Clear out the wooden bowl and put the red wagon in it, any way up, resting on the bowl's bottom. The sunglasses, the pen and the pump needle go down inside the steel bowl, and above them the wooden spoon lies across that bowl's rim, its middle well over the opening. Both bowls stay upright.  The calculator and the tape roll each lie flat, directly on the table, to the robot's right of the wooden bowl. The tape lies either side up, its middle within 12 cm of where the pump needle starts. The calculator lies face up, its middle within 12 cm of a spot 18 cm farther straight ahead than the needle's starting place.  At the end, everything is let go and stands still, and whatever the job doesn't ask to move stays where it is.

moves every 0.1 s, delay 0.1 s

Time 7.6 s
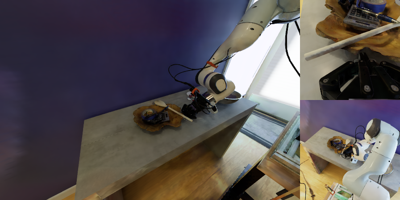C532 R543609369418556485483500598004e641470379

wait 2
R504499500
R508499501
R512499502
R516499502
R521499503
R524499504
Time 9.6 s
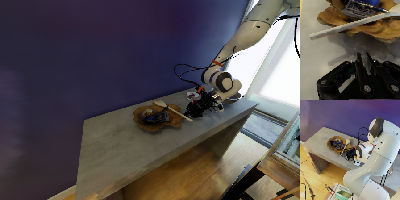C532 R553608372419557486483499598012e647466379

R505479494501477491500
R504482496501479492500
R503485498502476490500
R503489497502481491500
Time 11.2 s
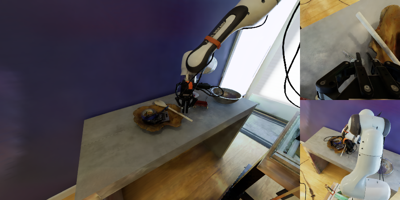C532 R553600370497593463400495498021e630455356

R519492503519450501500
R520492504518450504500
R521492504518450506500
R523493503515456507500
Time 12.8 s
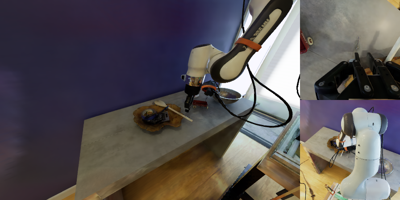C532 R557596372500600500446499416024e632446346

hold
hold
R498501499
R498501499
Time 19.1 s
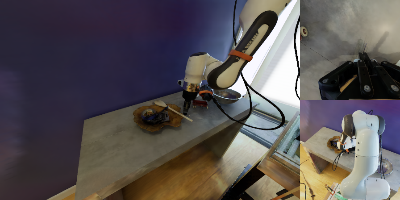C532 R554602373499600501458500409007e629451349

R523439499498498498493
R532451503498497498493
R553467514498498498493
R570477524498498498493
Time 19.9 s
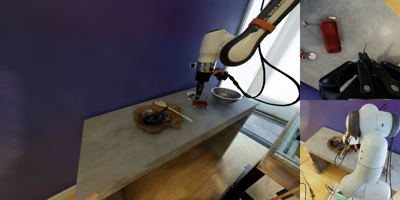C532 R577583386501600500456500410007e648436344

R588491534
R587491534
R585491534500498501493
R585492534
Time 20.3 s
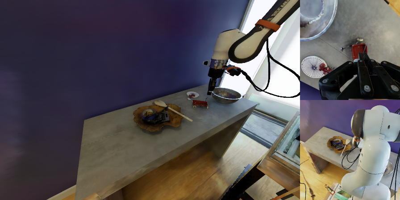C532 R602583398501600500455500411007e657433343

R584494534
R583495534
R576506531500498501493
R568515528
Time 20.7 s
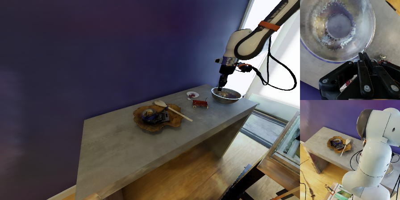C532 R627582411501600500454500411007e664432345

R548534518
R530551510
R514561503499497501493
R505565500499497501493
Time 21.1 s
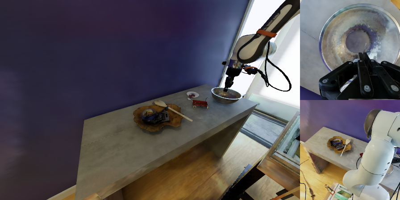C532 R642591417501600501454501411007e665435352

R501552502499497501493
R501539504
R500522506
R501509506
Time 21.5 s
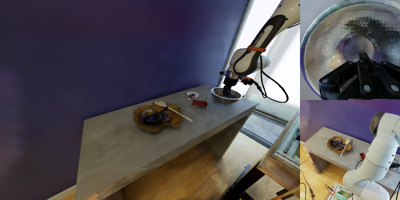C532 R642606416501600500454500411007e661443364

R501502505
R502498504
R502498503
R502498502
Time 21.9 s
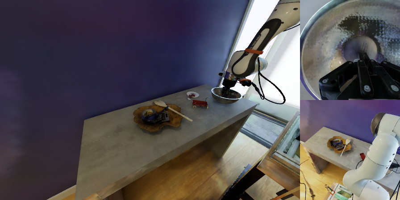C532 R642608417500600500454500411007e661445367

R502498501
R502499500
hold
R498499499
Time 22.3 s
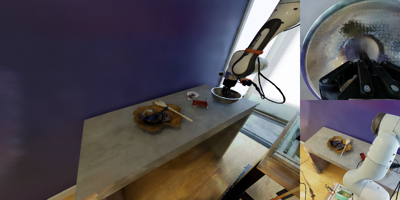C532 R643608418500600500456500410007e661445367

R497499498
R497499498
R499499499
hold
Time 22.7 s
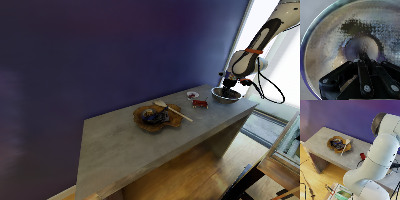C532 R642608418500600500456500410007e661445367

hold
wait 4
R500499499500500500514
R500499499500500500513
R500499499500500500512
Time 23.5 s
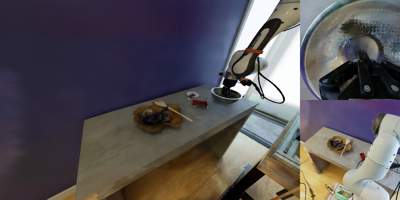C532 R642608418500600500456500410012e662445367

hold
hold
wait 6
R500493500
R500486500
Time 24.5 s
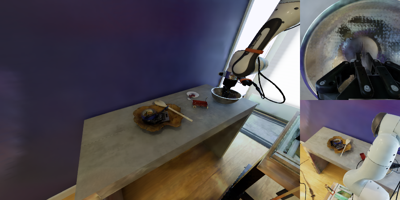C532 R642607418500600500456500410019e662444366

R500466500
R500448499
R501436499500499500500
R501430497500497500500
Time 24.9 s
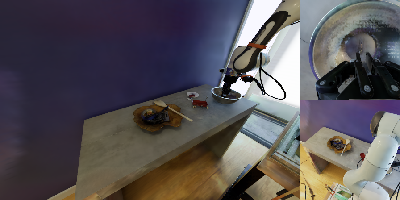C532 R642599418500600500456500410019e664440360

R491439490500496500500
R480450484500495500500
R458467473500493500509
R440480465499493500509
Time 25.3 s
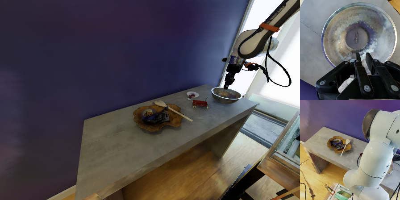C532 R639582417500600501460500408021e668431345

R426491460499493499506
R420497459499494499500
R419500460500495499500
R420500464500495499500
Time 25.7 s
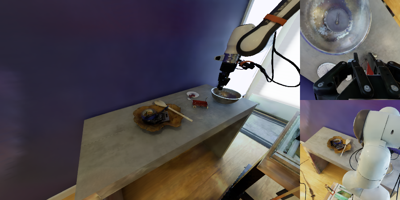C532 R617578404499600500469500405028e665429339

R420501467500495499508
R418503469500495499508
R417506470499495498505
R415508470499495498500
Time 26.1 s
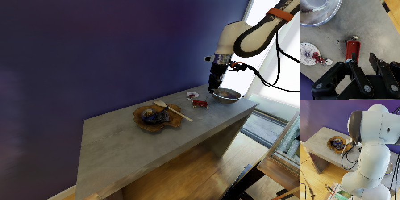C532 R594576392499600501477500403036e659430337

R414509470499495498500
R413510470499495498500
R412510469499495498500
R411511469499495498500
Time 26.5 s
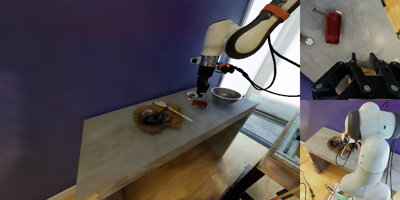C532 R571575380499600500484500401036e651434340

R411511469500495499507
R410512470500495499507
R410513469500495498507
R410513469500495498500
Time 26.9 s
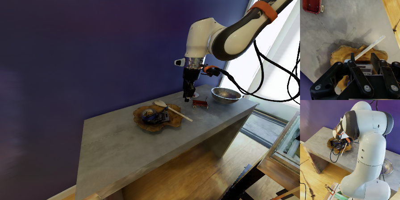C532 R547575368498600500492500400043e640440342

R410514470500495498500
R410516470501495498500
R420520475501496498500
R428523479501497498500
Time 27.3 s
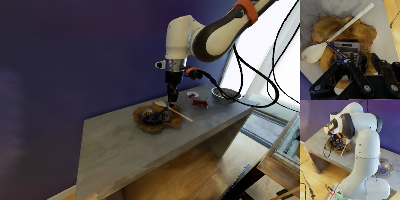C532 R523574356498600499500499400044e627449343

R447528489
R463530497
R477526503502502498500
R486521506503502498500
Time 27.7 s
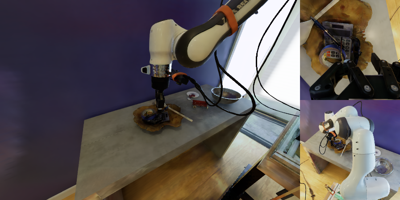C532 R510577350499600497504497400044e618459343

R490515506503502498500
R493512504503502498500
R494511503503502498500
R494511503503502498500
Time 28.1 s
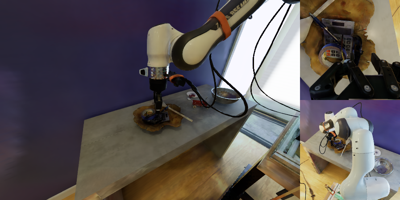C532 R508579351499600497504497400044e616462344

R495511502503502499500
R496509502
R498505502
R499501502
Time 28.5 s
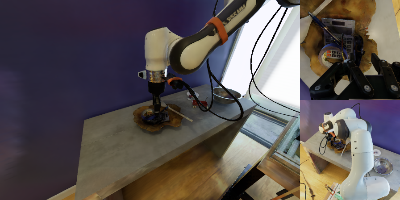C532 R507582351500600499502499400044e614464343

R500498502
R501498501
R501498500
R502499499
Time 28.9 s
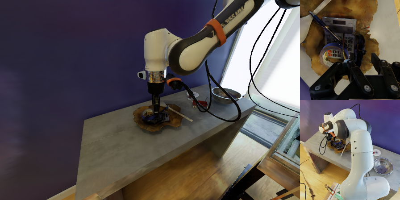C532 R506582352500600500502500400044e614465343

R502499499
R502499499
R502499499
R502499499
R502499499
R503504499
R504509499
R505523499
R506535500
R505543500
R503547500
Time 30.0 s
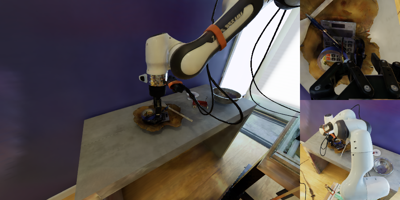C532 R509587352501600500502500400044e613466344

R500539499
R497529499
R495517500
R494508500
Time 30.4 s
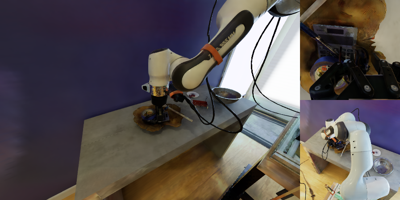C532 R511598351502600499502499400044e611470345

R493504501
R493503501
R493503501501500502460
R494503501501500502460
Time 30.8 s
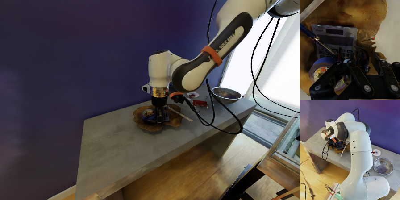C532 R511598351501600499502499400042e611471345

R495503501500500501460
R496504501500500501469
R497503500500500500474
R497503500500500500474
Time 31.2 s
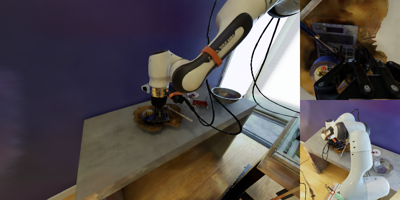C532 R510598352500600500502500400026e611471344

R498503500500500500474
R499503499
R499503499
R500503498
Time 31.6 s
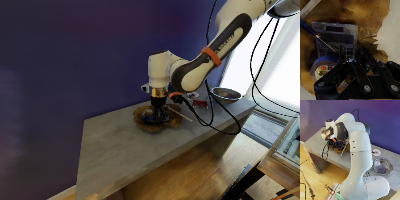C532 R509599352500600500502500400026e610471344

R500503498
R500503498
R500503498
R500502498
R501502498
R501502498
R501502498
R501502498
R501502498
R501502498
R501502498
R500502498
R500502498
R500502498
R501502498
R501501498
R501494498
R501487498
R501466498
R501446498
R506434500
R513429502
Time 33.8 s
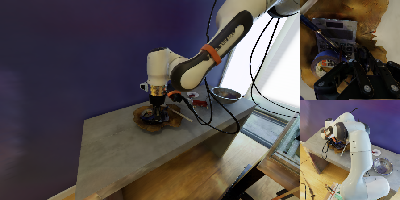C532 R507594352499600501503501400026e611470344

R535439510
R556451517498500498490
R581468527497499497490
R597478532497498498490
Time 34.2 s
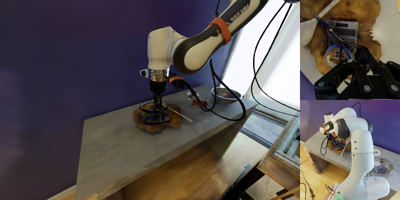C532 R510580355499600502501502400026e617460343

R604483534498498499490
R608485532
R608484529
R608483527
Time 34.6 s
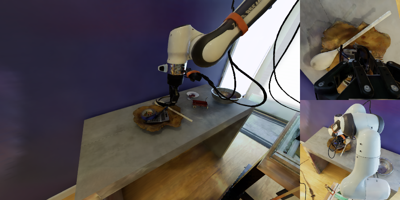C532 R534579368500600501501501400026e630448347

R606483526
R606484527
R605485527
R604486527
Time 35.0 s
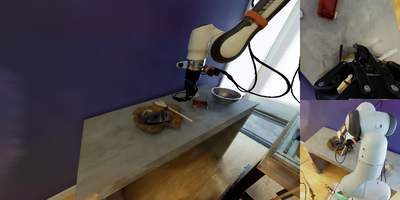C532 R560578380501600500501500400026e644439345

R603487528
R602488529
R602488529
R601489529
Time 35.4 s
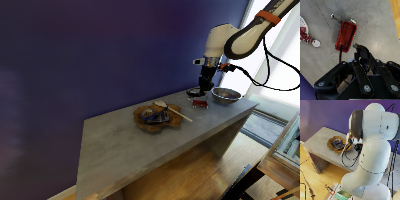C532 R586578391501600499501499400026e655433342

R599489528
R598489527
R596490526
R595491526
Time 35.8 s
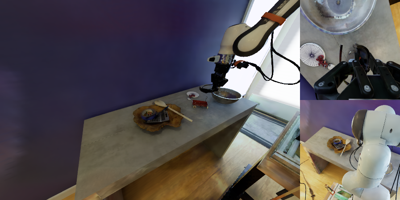C532 R613577403501600499501499400026e663430339

R591492524
R588493523
R573502516
R560511510
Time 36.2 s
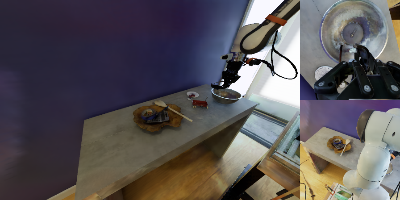C532 R639577415501600500501500400026e669429340

R537533499
R519552491
R508559487
R503559486
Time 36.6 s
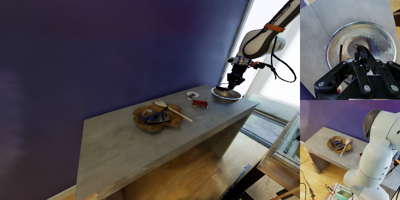C532 R649586418501600501501501400026e670432347

R503544489
R503529494
R503513498
R503502499
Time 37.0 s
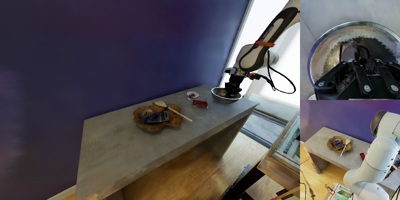C532 R649601415500600500501500400026e666439360

R504496499
R504494497
R504493496
R505494496
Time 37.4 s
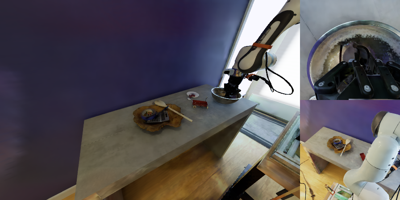C532 R649602415500600500502500400026e666440361

R505494495
R505494495
R505494496
R504495497
R502496498
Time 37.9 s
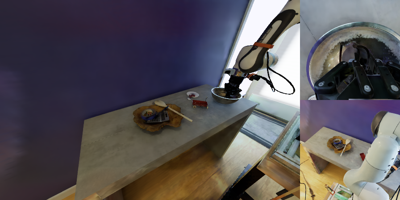C532 R650601415500600500503500400026e666439361

R500498498
hold
R498501500
R498501500
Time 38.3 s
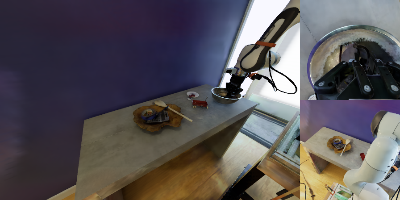C532 R651600414500600500503500400026e667438359

R498501501
R498501501
R499501501
hold
hold
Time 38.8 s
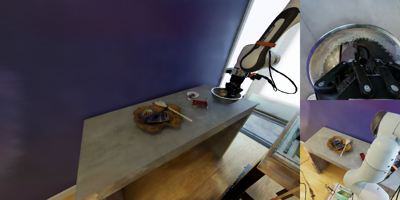C532 R650600414500600500503500400026e667438359

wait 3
R499501501499500500516
R499501501499500500516
R500502501499500500516
R500502500499500500509
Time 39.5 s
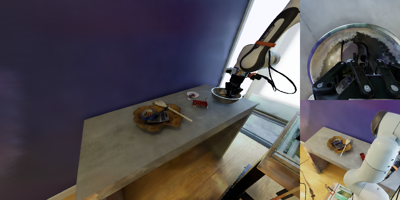C532 R650600414500600501502501400036e667438359

R501502499
R500502499
hold
hold
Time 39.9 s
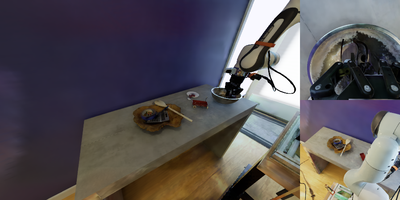C532 R650600414500600500502500400042e667438360

hold
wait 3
R500492500
R500484500
R501467500500498500500
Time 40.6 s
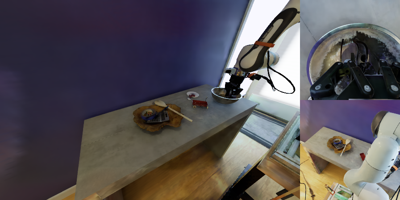C532 R650600414500600499502499400042e667438359

R501451499
R495447497501496500500
R489448493502494500500
R467460483502491500500
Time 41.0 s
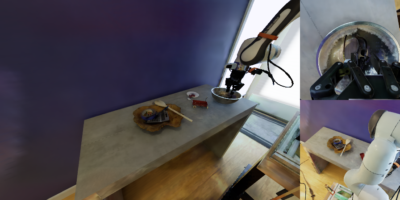C532 R649590416500600498505498400042e669434352

R448471474501489500500
R430483468501488500500
R419491465501489499500
R416495466501490499491
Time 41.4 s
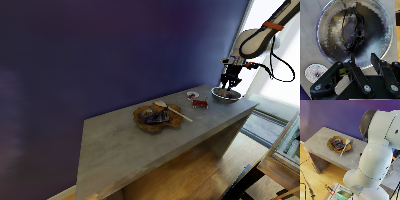C532 R633582411499600499518499402042e667430343

R415496469501490499491
R416498474501490499494
R415501476501490499500
R415503478501490498500
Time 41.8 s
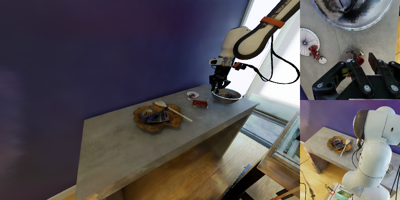C532 R606580400499600499531500405032e661431342

R413505478500490498500
R412505478500490498500
R411506478501489499500
R411506479501489499500
